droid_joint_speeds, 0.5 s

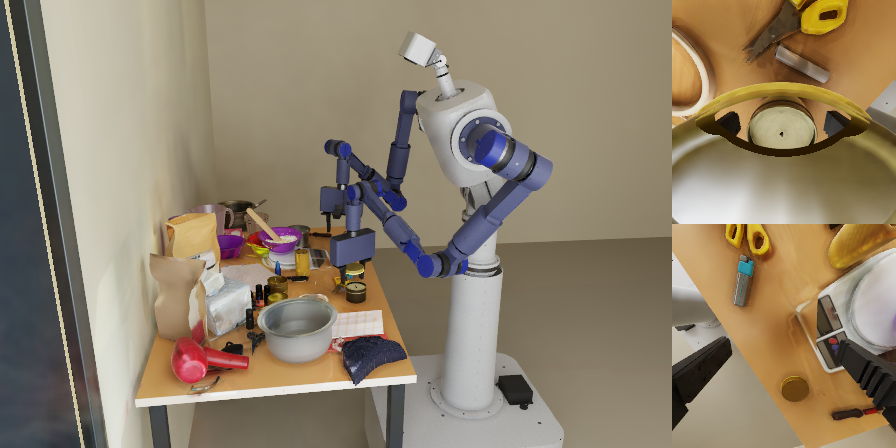R joints -61 79 78 -131 23 127 -37, 328 -252 134, 6 12 -99, 89 -46 -1, 81. L joints 40 114 -33 -78 -12 111 -3, 318 2 68, 0 -1 -100, -88 -48 0, 64. Camera 560 1774 902, -10 -93 -34, -99 11 0

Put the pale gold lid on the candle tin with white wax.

[0.00, 0.00, 0.00, 0.00, 0.00, 0.00, 0.00, 0.00, 0.07, -0.11, 0.04, -0.06, 0.00, -0.11, 0.01, 0.24]
